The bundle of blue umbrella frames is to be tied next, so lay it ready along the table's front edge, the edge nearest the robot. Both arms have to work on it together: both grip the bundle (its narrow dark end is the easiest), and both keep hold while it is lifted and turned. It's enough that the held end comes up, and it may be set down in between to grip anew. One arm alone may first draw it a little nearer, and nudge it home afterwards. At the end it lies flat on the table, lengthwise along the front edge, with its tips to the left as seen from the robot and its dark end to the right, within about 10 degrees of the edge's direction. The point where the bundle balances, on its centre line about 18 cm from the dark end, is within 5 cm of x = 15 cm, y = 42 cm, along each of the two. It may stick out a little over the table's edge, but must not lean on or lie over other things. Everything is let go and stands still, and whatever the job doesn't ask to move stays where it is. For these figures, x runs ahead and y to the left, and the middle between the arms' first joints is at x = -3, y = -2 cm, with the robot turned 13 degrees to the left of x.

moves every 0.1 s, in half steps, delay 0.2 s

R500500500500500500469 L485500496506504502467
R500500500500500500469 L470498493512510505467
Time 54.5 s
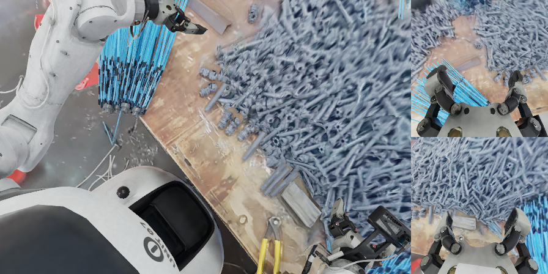C581 R586682237555559560573503431121e502674146 L496674355574558534541501409120e404668275

R500500500500500500479 L428498480526522509477
R500500500500500500495 L398498470539530512494
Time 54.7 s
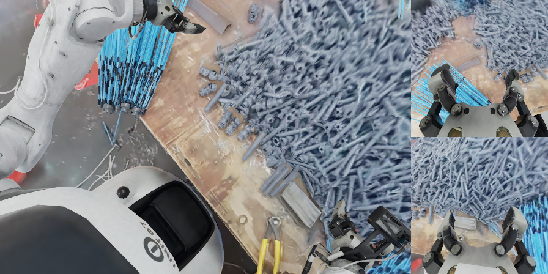C581 R586682237555559560573503431103e502674146 L495674354574558534539504408102e401667274

L381508461541532516500
L382510454541532516500
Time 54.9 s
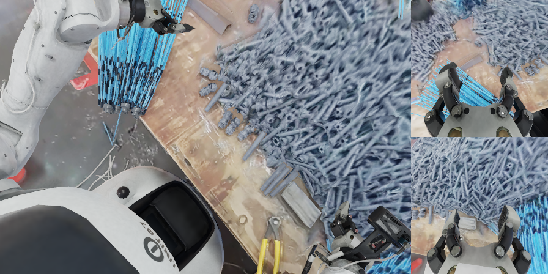C581 R586682237555559560573503431091e502674146 L487673352576555533530516406088e394665271

L383514450541532516500e394426420
L387518445540532515500e388402425
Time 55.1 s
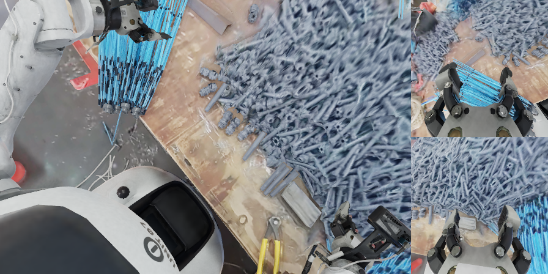C581 R586682237555559560573503431091e502674146 L476673348578554533516532407088e384661264

L386526437542536519500e387376433
L384528430543538520500e397356433
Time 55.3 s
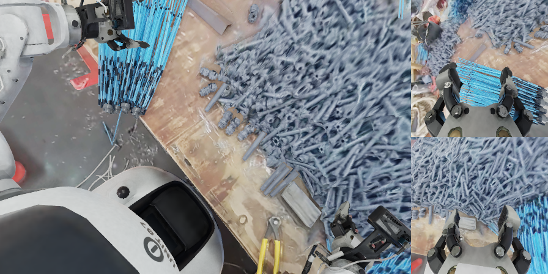C581 R586682237555559560573503431091e502674146 L466673343579552532506547412088e375654256

L382538420545540521500e416352435
L384544417543540520500e444368438
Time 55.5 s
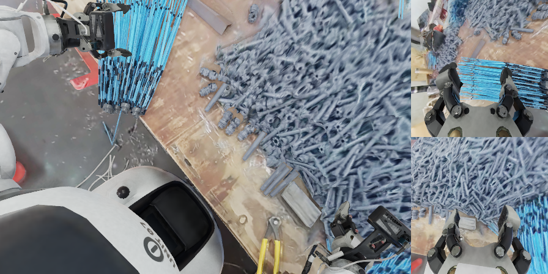C581 R586682237555559560573503431091e502674146 L457674339580550532494559420088e365644250

L393556422537534521500
L405558429537532518500
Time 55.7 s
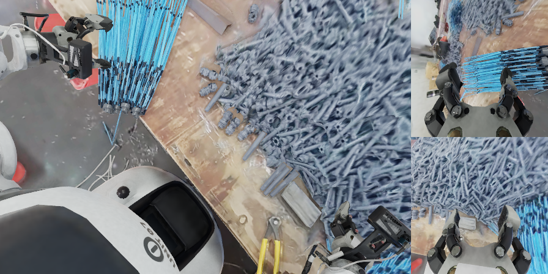C581 R586682237555559560573503431091e502674146 L446677331582550529479572434088e358630244

L424574432537532515500
L437590438537532515500
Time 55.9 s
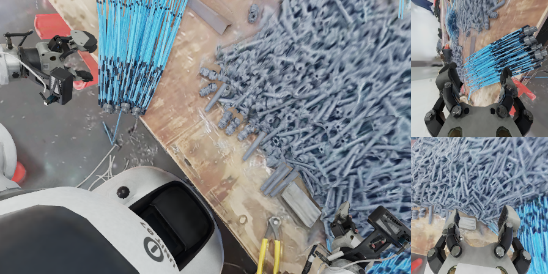C581 R586682237555559560573503431091e502674146 L436682324582551526467580450088e356622239

L469586459529526511500
L494576479524520509500e511538506
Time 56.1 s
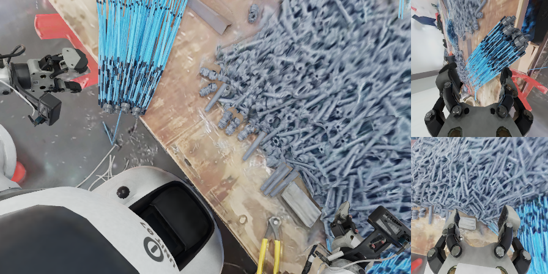C581 R586682237555559560573503431091e502674146 L429689317582552524456584467088e356619236

L509550495517514504500e508534512
L513530500510508500500
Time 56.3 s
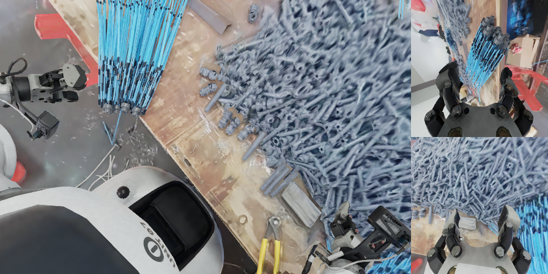C581 R586682237555559560573503431091e502674146 L427698313582553521450584480088e356621236

L507514501
L503504500
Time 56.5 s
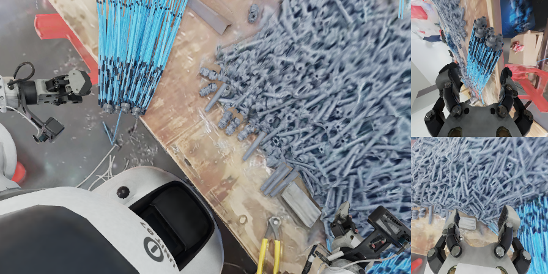C581 R586682237555559560573503431091e502674146 L427702313582553521448585487088e357624237

hold
hold
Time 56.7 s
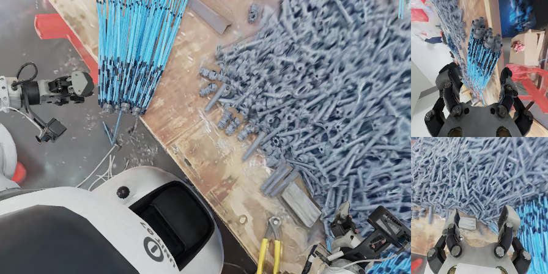C581 R586682237555559560573503431091e502674146 L428703313582553521448585489088e357625238

R495502509502498501500e500500503
R479504535506494505500e504502508
R455508570514488511500e507504516
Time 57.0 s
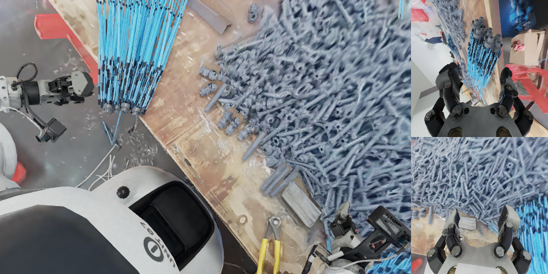C581 R586682237554559560573503431091e503675146 L428703313582553521448585489088e357625238

R431510602520480517500e511504525
R405510627523474522500e514506533
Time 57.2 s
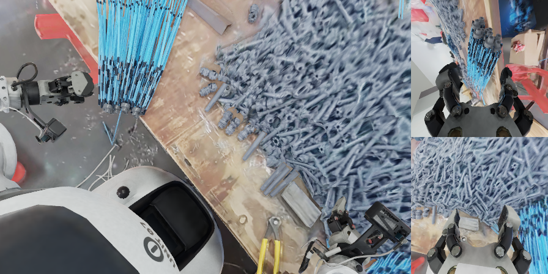C581 R583683242551558563574507433091e503675147 L428703313582553521448585489088e357625238

R381508643522472526500e517506540
R358504650523468529500e519504547
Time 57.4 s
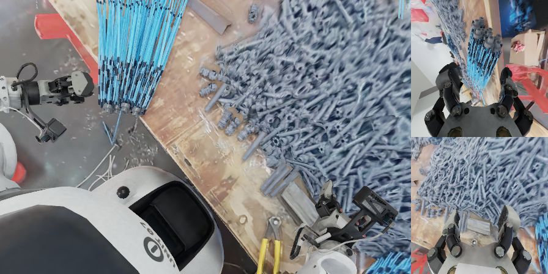C581 R575684253542556571578517440091e504675150 L428703313582553520448585489088e357625238

R335500649523466532500e519504549
R320502636519466534500e519502549
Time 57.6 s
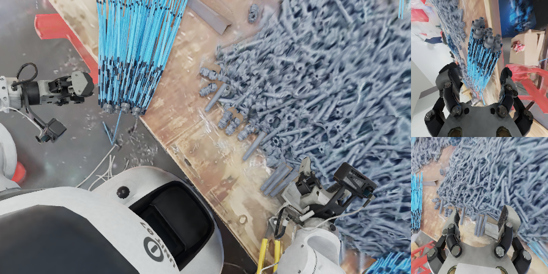C581 R562684267529553579582530450091e505676154 L428703313582553520448585489088e357625238

R306506622513464534500e522500552
R298510603509464533500e523496553
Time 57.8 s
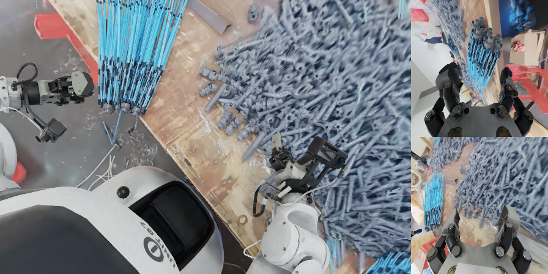C581 R545684282513549586582543463091e507676158 L428703313582553520448585489088e357625238

R297518582501466530500e522494552
R302528557495468525500e520492551
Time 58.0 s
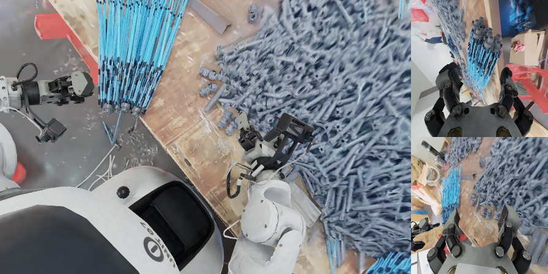C581 R525685294496545589579555475091e509676164 L428703313582553520448585489088e357625238

R314538536491470521500e520490548
R334548516487474515500e520490545
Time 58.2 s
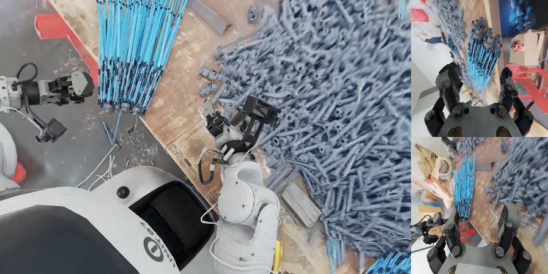C581 R504687301481544588575564484091e511675169 L428703313582553520448585489088e357625238

R357554501485478511500e518490541
R378558490484480507500e516490537
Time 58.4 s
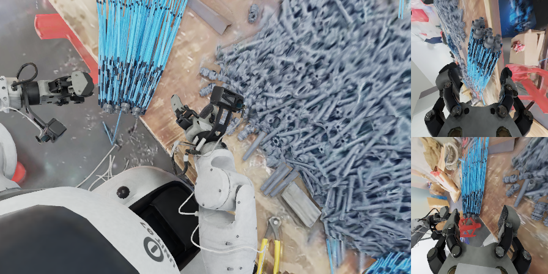C581 R486691304469545584571569489091e513674173 L428703313582553520448585489088e357625238

R403558482485484503500e513490531
R429552483487488500500e511490525
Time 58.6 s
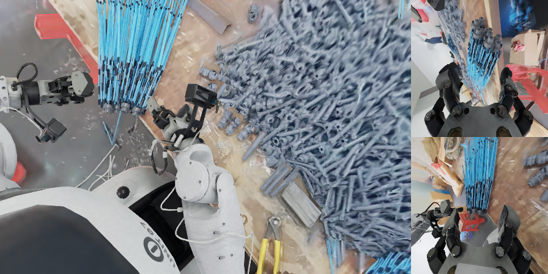C581 R472696304461548579569572490091e515673177 L428703313582553520448585489088e357625238

R452542483490492497500e507492519
R474524491494496498500e505496512
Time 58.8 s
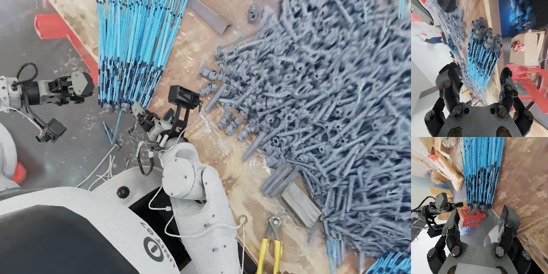C581 R463702302457552574569572490091e516672180 L428703313582553520448585489088e357625238

R488508495e503498505
hold
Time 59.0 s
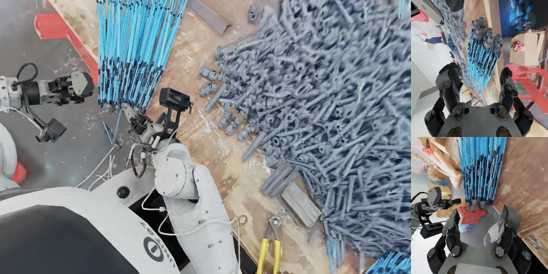C581 R459706300456555571570571489091e517672181 L428703313582553520448585489088e357625238

hold
hold
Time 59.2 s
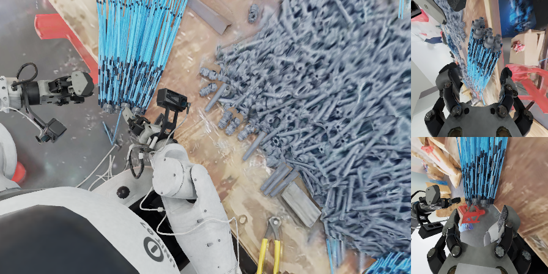C581 R458706300455555571570571489091e517672182 L428703313582553521448585489088e357625238

hold
R494512511 L508514506500512500500
R488522521 L517528511500522500500
R481530529 L527536515500532500500
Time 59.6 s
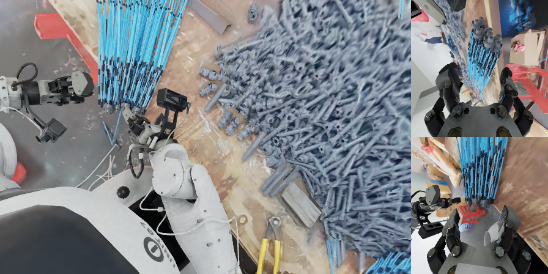C581 R458706300455555571570571489091e517672182 L428704313583553519448585490088e357625239

R478534533 L534542512500536500500e497528604
R478532533 L537538512500528500500e501522589
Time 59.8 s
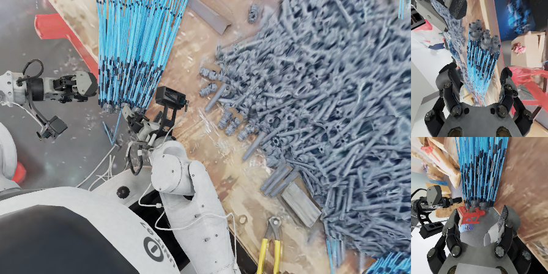C581 R457709303455555571570571489091e515671184 L430707314584553511447585495088e357628246

R480528530 L535532505497518500500
R485520524 L528522500498508499500
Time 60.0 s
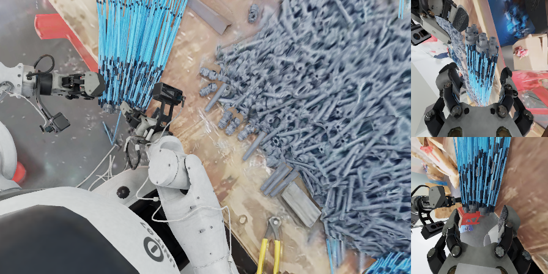C581 R454712306455555571570571489091e513671188 L434711315585553501447585501088e357631255

R489514517 L523514501
R494506511 L511508499e500496513
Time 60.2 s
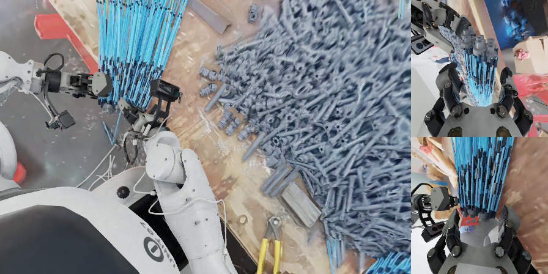C581 R453715309455555571570571489091e510670191 L437714316585553497447585503088e358633260

R497502503 L503504500e495492512
R499500502500500500467 L497500497499500502460
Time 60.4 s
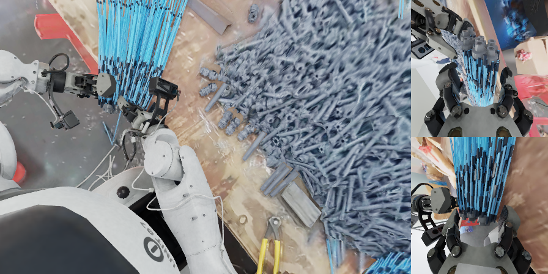C581 R452716310455555571570571489091e509670192 L439715316585552497448585504088e358634261

R499498502500500500467 L498498499499500502460
R499496502500500500478 L501494498500500500466
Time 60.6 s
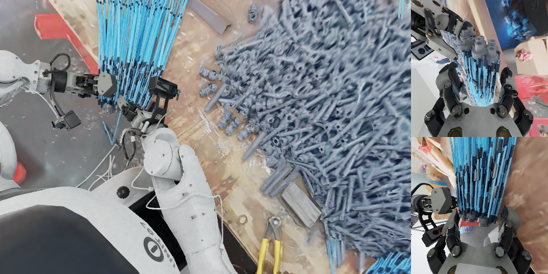C581 R452716310456555571570571489085e509670192 L439715316585553496447585504082e358633262

R493488502501500498486 L513484497501502496483
R493490502501500498486 L513486497501502496483e495488509
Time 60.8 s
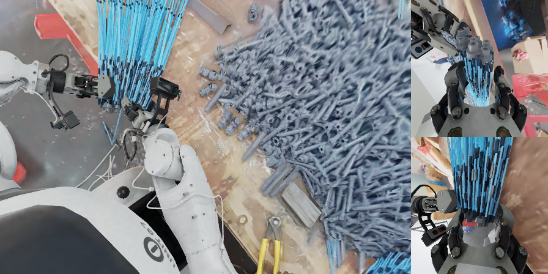C581 R452717310456556571570571488072e509670192 L438717316584555497445584503059e358633262

R492492501503498500486 L511488496501502496483e497490510
R492494501 L511490496
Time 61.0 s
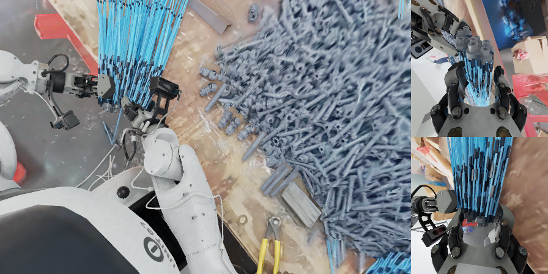C581 R453716310457556571570570487072e509670192 L438716316584554497446584502059e357632263

R492494501 L511490496
R492494501 L511488496
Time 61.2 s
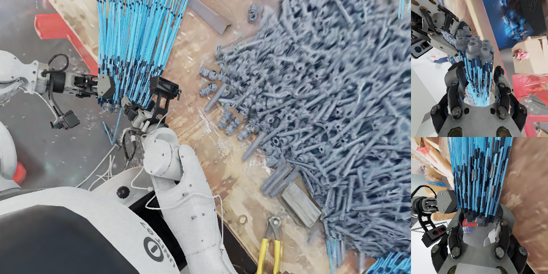C581 R453716310457556571570570487072e509670192 L438716316584554497446584502059e357631263

R492494501 L510490498
R492494501 L510490498
R492494501 L511490496
R492494501 L511490496
R492494501 L510490498
R492494501 L510490498
R492494501 L511490496
R492494501 L511490496
R489480501496498502490 L514476499497502497490
R486464504492498504490 L517462498491502498490
R488456498490496502490 L519454493488500498490
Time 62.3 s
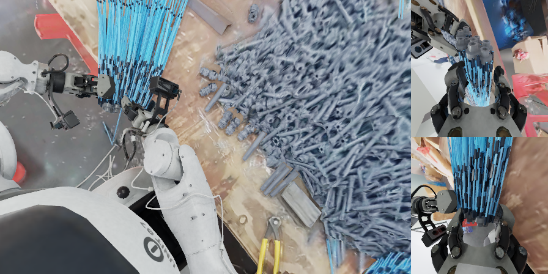C581 R453716310457556571570570487072e509670193 L438716316584554497446584502059e357631264

R492454491490492502490 L522452482487498497490
R502458476493486502490 L529454465488492495490
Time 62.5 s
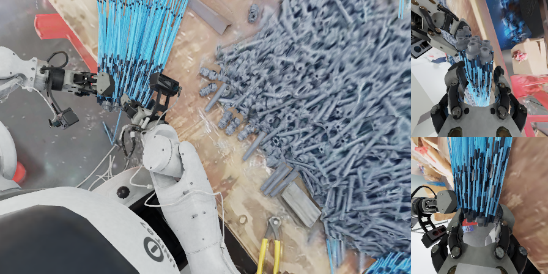C581 R453713311457559568570570484072e510669194 L438713316583555496445583498059e356629264

R509460464496482502490 L536458450488484495490
R519466456502478501490 L545464439491476495490
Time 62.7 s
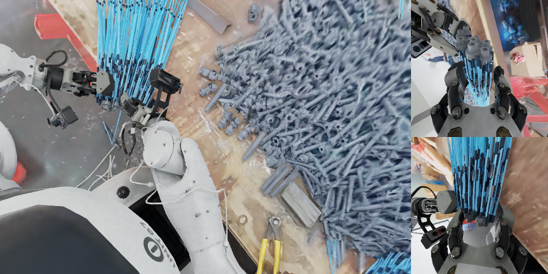C581 R454709309456562565570569482072e512668194 L439710314583556495444583493059e355627262

R524472455504476501490 L551468436494472495490
R523480459509472502490 L553476440497470495490e504482426
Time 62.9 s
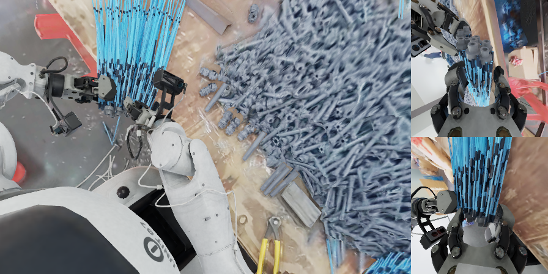C581 R457707306452563562571569485071e517668193 L442707310583556500445582485058e354625256

R524484468512472502490 L553480448499470494490e509488432
R521488478512472502490 L553484458499470494490
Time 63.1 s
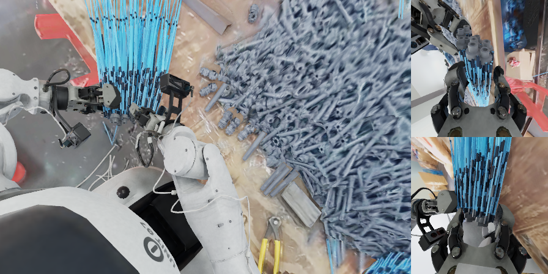C581 R461705301448562559572569492071e522667190 L445706304582556508447582478057e354623248

R520488485510472503490 L554484467499468494490
R517492496512472505490 L552488475502468494490
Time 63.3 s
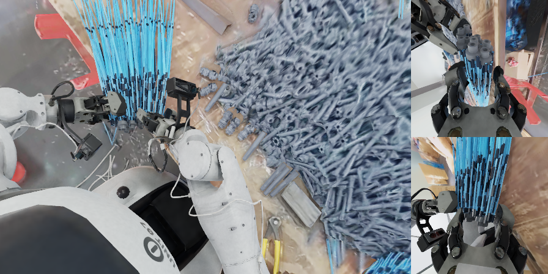C581 R466705299443560556573569500071e526666189 L449706300581556518449582472057e355622242

R516496500513474506490 L552492481502470494490e519514464
R514502509515474507490 L552498491504470495490e518522478
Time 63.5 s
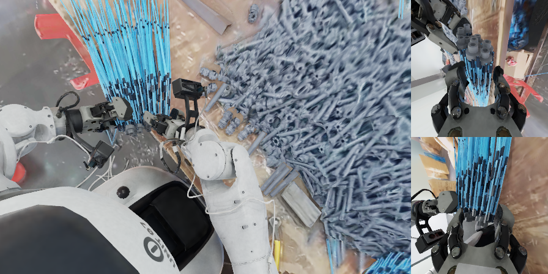C581 R469705298438558553572569509071e529664189 L453706297578556528453582467057e358623235

R513508513516472508490 L551502495507470498490
R507514516519474511490 L547508500508470499490
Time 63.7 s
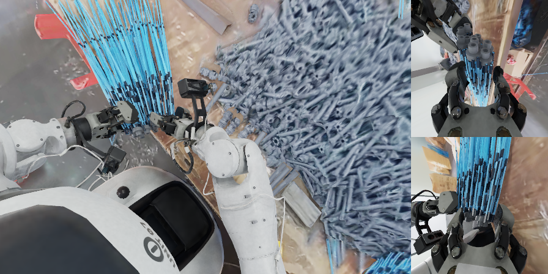C581 R473706299433554551570569518070e531663190 L456707296574556537457582463056e360625231

R505516519518476512490 L546510504510472500490e525548498
R497520516514480511490 L540514508510478500490e513546521
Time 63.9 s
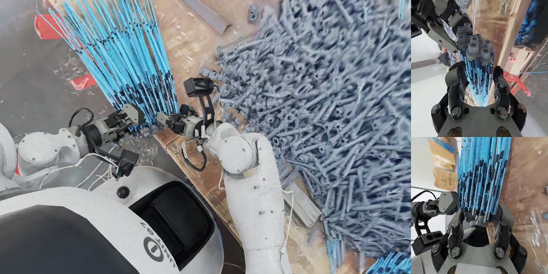C581 R476708300427549548566570528070e531661194 L459708296568556547460582460056e363628228

R494522511510480510490 L535516505512484502490
R488520505508484509490 L527514505510490500490
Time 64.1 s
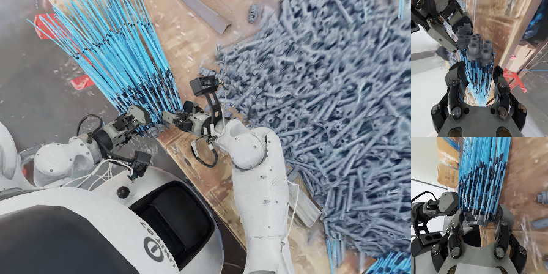C581 R478710302423544546561570537070e529659199 L462711296562556555462583459056e366632227

R482514503506488508490 L523508504506494499490e503530531
R477508499503492505490 L517502504e488520549
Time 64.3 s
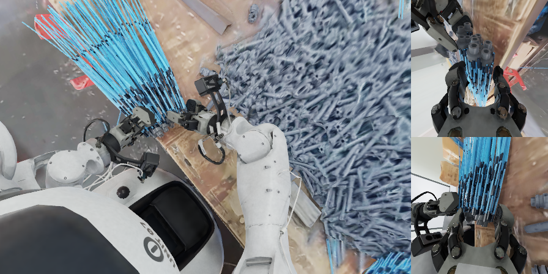C581 R480713303419540543557570542070e527656204 L464713297558555560462583460056e367636228

R476504498503494503490 L516500503
R474498497503494503490 L514494501
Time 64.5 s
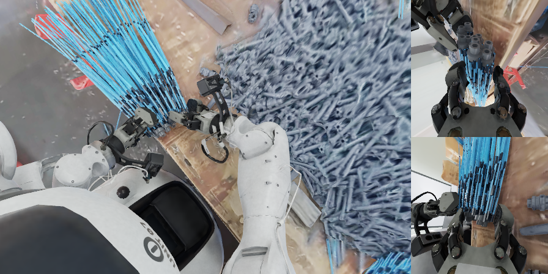C581 R480715303418538542555571544069e524655208 L464715297555555562462583460056e368638230

R474494497502494501490 L513492503e497506516
R474494497502494501490 L513490503e497506516
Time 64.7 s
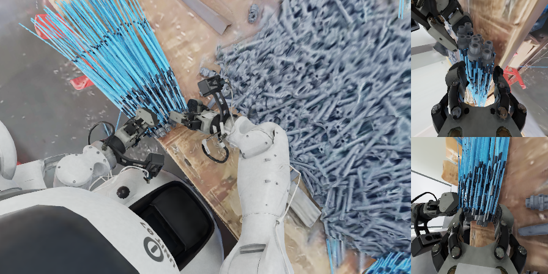C581 R481715304418538543555571544068e523654209 L465716297555555562462583460056e367639233

R473494495502494501490 L514490501
R474494494502494501490 L514490501
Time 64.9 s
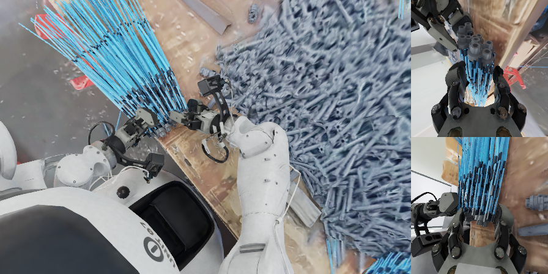C581 R481716304418538543555571544068e523654210 L465716297555555563462583460056e366639234

R474494494503494503490 L514490501
R474494494503494503490 L513490500
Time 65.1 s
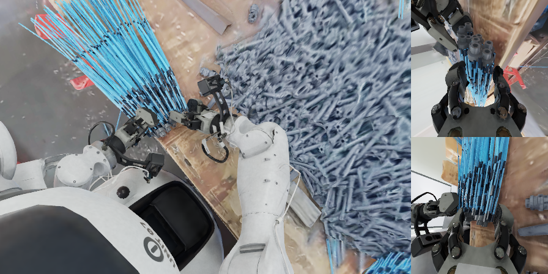C581 R481715304418538543555571544068e523654209 L465716297555555563462583460056e366639235

R474494494503494503490 L513490500
R474494494502494501490 L513490500
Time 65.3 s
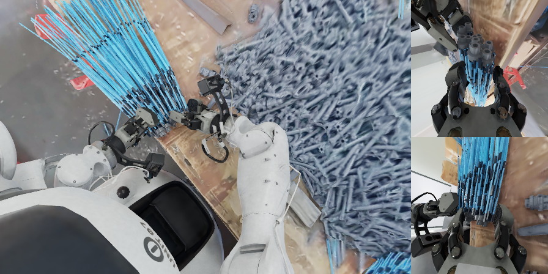C581 R481715304418538543556571544068e523654209 L465716297555555563462584460056e366639235

R474494494502494501490 L513490500
R473494495502492501490 L513490500
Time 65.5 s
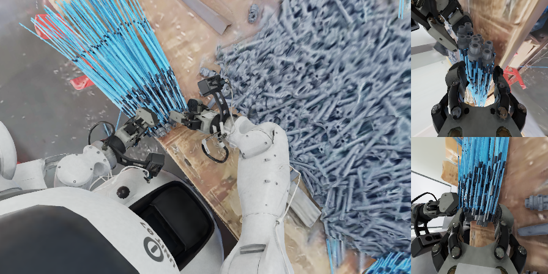C581 R481715304418538543556571544068e523654209 L465716297555555563462584460056e366639235

R473494495503492503490 L513492500
R474494494503494503490 L513490500
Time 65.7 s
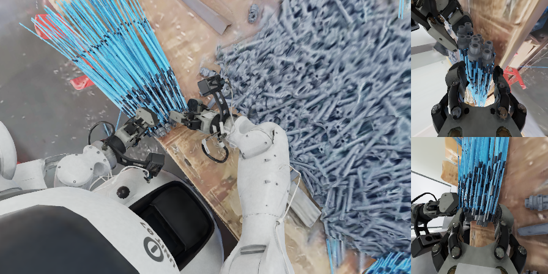C581 R481715304418538543556571544068e524654209 L465716297555555563462584460056e366639235

R474494494502494501490 L513490500
R473494495502494501490 L513490500
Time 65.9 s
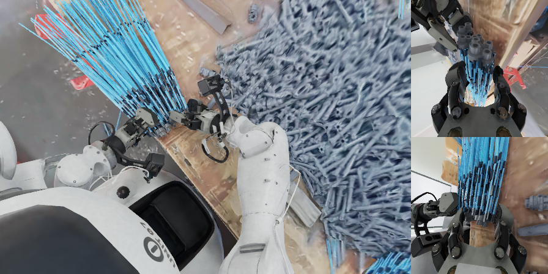C581 R481716304418538543555571544068e523654209 L465716297555555563462583460056e366639235

R473494495502494501490 L512490502
R473494495502494501490 L512490502
